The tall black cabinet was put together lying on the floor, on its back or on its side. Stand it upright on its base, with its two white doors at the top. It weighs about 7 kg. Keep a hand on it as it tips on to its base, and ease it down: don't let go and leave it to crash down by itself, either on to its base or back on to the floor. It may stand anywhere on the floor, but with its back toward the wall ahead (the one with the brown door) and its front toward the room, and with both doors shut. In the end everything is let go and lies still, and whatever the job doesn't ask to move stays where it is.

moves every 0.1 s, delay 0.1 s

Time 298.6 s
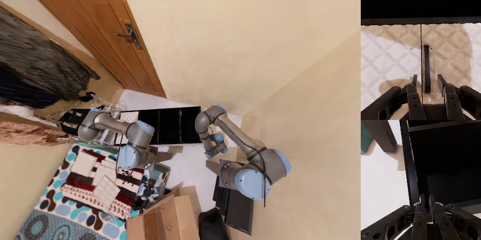C570 R528809292450586506513501599011 L278810334544590502503500400040

R490505491500495500500 L503506500
R490505492500495500500 L502506500
R491504493500496500500 L502505501
R493504494500496500500 L502505501
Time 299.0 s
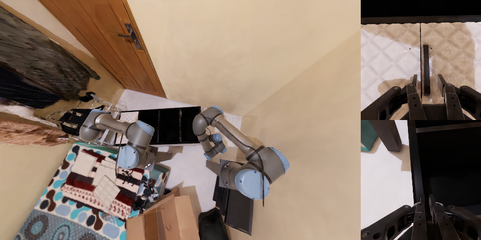C570 R524811289450586503507501600011 L279812333544590501503500400040

R496502496 L501503501
R496503496 L501502501
R496503496500499500500 L502502501
R495505495501498500500 L502503501
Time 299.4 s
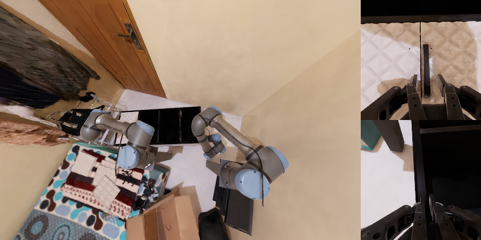C570 R522811287450586501504501600011 L280813334544590501503500400040

R496504496 L503504501
R496504497500498500500 L502503501
R496503497500498500500 L501502501
R497503497 L501502501
